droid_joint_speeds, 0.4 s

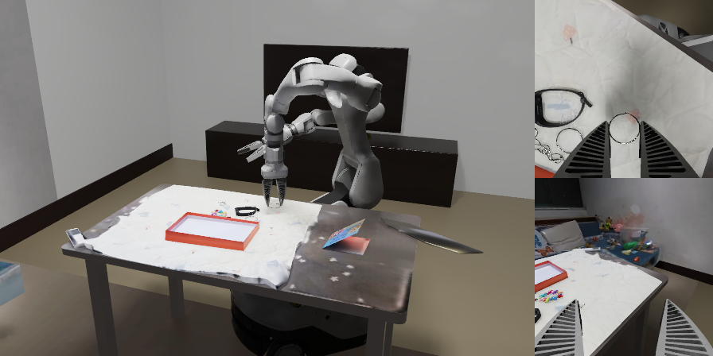R joints -144 3 8 -167 5 -25 7, 354 -244 157, 93 4 -37, 3 -100 -1, 119. L joints -46 27 125 -129 -83 58 -11, 327 76 49, -1 0 -100, -99 17 1, 45. Camera 955 1754 808, -32 -88 -34, -94 34 0

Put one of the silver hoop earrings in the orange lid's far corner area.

[0.00, 0.00, 0.00, 0.00, 0.00, 0.00, 0.00, 0.01, -0.26, 0.24, 0.28, 0.15, 0.69, -0.26, -0.76, 0.68]
